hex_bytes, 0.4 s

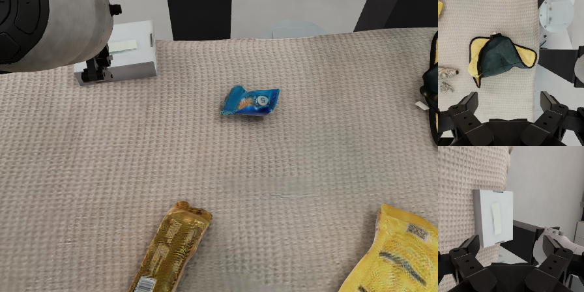R -163 397 385, -11 74 66, -12 -67 73, 85. L 447 240 409, 0 100 -1, 0 1 100, 85. Camera 549, 0 89 45, 100 0 0

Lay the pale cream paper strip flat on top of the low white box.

done
